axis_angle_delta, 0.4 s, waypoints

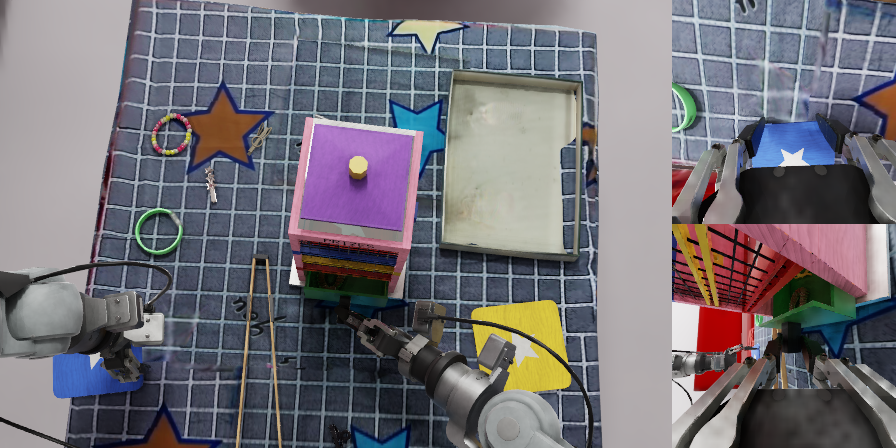R 311 -4 57, 49 71 -50, -5 -56 -83, 27. L 263 289 10, 2 -14 -99, -99 -15 1, 69. Camera 137 3 1155, 27 1 -96, 4 -100 0

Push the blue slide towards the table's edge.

right position: -10.2 1.1 0.8; rotation: 0.93 0.24 0.28 0.5; gripper: 0.0
left position: 0.0 0.0 0.0; gripper: 7.0
